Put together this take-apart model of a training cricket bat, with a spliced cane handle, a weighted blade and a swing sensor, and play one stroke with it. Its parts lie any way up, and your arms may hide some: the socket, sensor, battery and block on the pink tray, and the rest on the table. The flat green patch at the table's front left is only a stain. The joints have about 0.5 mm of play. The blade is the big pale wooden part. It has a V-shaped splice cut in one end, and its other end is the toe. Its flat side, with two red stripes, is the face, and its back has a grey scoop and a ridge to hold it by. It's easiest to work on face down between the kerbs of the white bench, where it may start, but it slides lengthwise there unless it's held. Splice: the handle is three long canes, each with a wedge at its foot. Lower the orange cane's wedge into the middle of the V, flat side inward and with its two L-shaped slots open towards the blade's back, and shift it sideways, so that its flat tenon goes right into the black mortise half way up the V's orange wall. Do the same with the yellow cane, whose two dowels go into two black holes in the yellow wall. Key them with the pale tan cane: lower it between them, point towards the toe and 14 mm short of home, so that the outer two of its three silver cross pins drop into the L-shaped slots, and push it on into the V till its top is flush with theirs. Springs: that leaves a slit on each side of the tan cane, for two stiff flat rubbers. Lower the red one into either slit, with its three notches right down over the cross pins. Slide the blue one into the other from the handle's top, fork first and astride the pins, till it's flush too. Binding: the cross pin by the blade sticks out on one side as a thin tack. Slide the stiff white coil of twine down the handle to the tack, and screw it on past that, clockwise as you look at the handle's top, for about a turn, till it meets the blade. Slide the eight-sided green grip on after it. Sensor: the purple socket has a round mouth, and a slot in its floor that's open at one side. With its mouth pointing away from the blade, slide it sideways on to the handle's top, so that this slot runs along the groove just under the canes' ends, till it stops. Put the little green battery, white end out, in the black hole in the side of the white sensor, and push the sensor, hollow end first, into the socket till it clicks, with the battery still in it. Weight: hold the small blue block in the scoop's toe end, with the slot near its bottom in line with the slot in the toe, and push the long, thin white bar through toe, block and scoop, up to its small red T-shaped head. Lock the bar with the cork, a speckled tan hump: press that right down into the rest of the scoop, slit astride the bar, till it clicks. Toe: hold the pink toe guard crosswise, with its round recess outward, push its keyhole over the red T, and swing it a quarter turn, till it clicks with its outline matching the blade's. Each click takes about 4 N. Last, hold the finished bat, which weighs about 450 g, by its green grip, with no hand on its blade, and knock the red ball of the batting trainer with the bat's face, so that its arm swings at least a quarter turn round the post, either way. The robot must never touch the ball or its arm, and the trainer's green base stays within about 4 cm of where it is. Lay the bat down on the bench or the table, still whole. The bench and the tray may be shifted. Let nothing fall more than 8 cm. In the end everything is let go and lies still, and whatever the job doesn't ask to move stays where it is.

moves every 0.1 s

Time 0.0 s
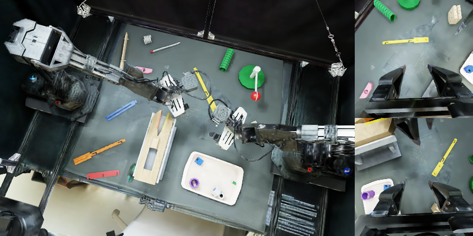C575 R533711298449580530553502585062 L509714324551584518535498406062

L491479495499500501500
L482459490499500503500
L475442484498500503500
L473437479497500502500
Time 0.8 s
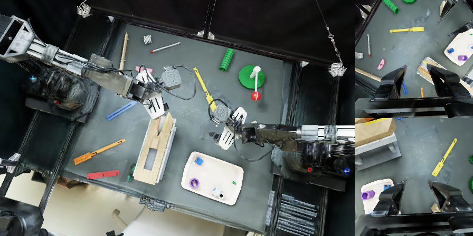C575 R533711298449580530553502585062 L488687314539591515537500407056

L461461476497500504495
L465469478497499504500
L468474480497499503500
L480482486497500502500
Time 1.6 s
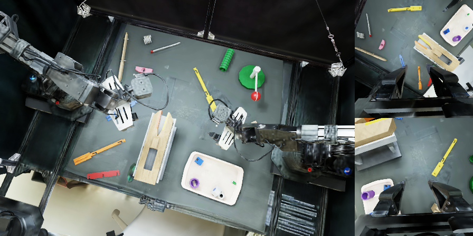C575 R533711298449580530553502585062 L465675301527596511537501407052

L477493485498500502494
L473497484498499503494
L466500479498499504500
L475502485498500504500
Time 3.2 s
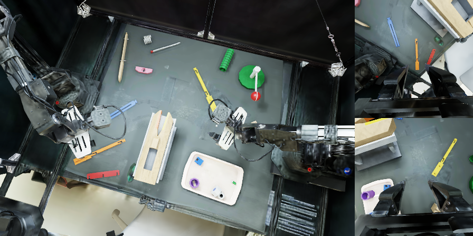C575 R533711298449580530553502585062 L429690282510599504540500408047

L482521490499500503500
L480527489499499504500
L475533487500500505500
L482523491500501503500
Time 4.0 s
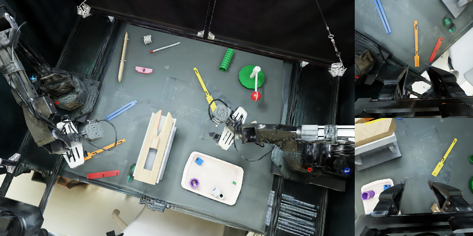C575 R533711298449580530553502585062 L416707275503600502540500408047

L489521494500500502500
L491520496
L492520497501499502500
L492520497
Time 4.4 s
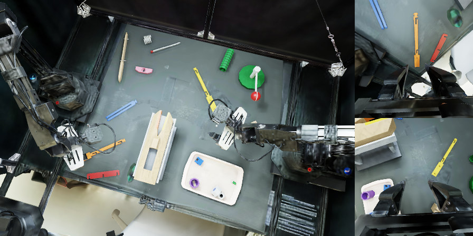C575 R533711298449580530553502585062 L414713274502600501541500409047

L491520497501500502500
L491520497
L491520497501500502500
L494513498
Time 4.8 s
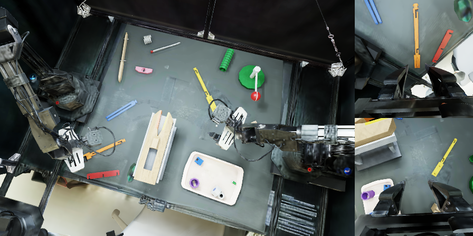C575 R533711298449580530553502585062 L411719272500600501540501408047

L496512500
L496513501
L497511501
L497510501
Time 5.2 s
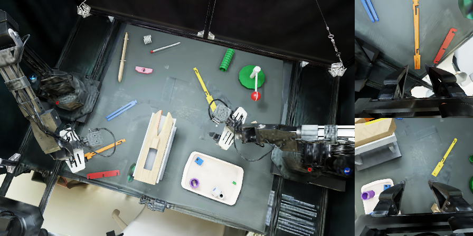C575 R533711298449580530553502585062 L411722272500600501540501408047

L498510502
L498509501
L498509501
L498511502
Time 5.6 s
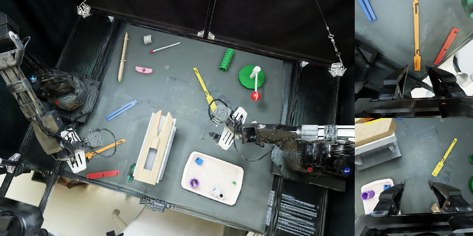C575 R533711298449580530553502585062 L411724272500600501540501408047

L498510502
L498507501
L498504501
L498504502
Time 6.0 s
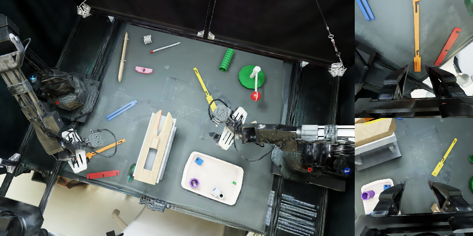C575 R533711298449580530553502585062 L411726272500600501540501409047

L498503502
L498503502
L498503502
L498502502
L498502502
L498503502
L498503502
L498502502
L498502502
L498503502
L498503502
L498502502
L498502502
L498503502
L498503502
L498502502
L498502502
L498503502
L498503502
L498502502
L498502502
L498503502
L500507500
L501512498500499500500
L501510499
L501510500
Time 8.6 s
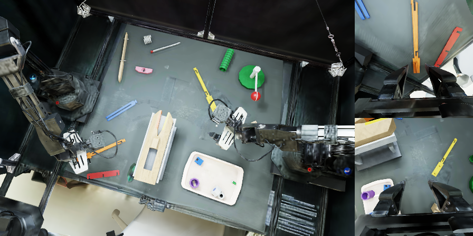C575 R533711298449580530553502585062 L411728271500600500540500409047

L501510500
L501511501
L501510501
L500511503
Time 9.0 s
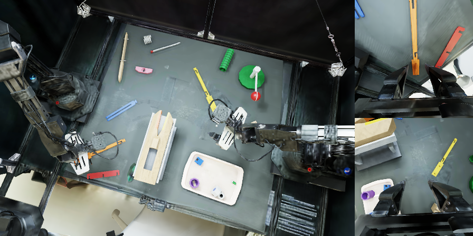C575 R533711298449580530553502585062 L411731270500600500540500409047

L500509503
L500508503502498500500
L500507503
L500506503
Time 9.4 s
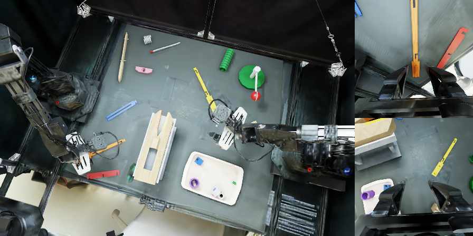C575 R533711298449580530553502585062 L411733270500600500542500409047

L499505503
L499504503
L499503503
L499503503
L499503503
L499503503
L499503503
L499503503
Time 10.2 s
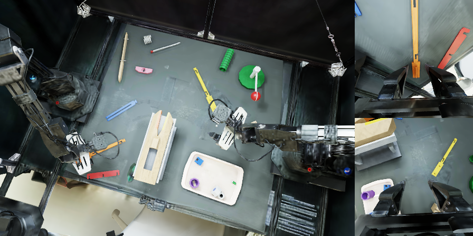C575 R533711298449580530553502585062 L411733271500600501542501409047

L499502502
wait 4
L500500500
L500501500
L500502500
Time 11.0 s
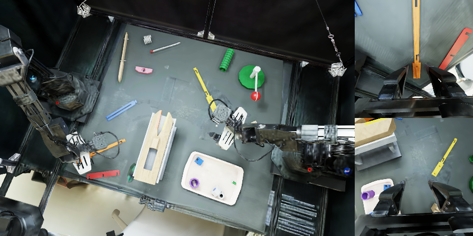C575 R533711298449580530553502585062 L411734271500600502542501409047

L500503500
L500503500
L500503500
L500500500
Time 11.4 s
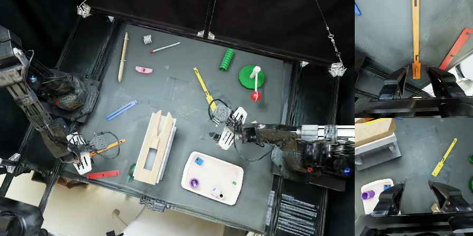C575 R533711298449580530553502585062 L411735271500600501542501409046

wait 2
L500498500
L500497500
L500498500
L500498500
L500498499
L500499499
hold
L500500499
L500501500
L500502500
L500500500
hold
L500499500
L500498501
L500497501
L500497500
L500497500500500500460
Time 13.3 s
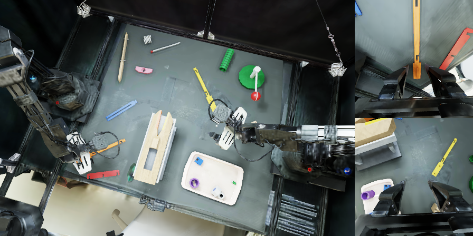C575 R533711298449580530553502585062 L411735271500600502542502409039

L500497499499500500460
L500498499499500500468
L500498499499500500478
L500497499499500500478
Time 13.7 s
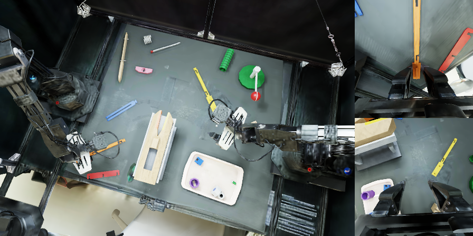C575 R533711298449580530553502585062 L411735272500600502542502409023

L500497499499500500478
L500497499
L500497499
L500497499
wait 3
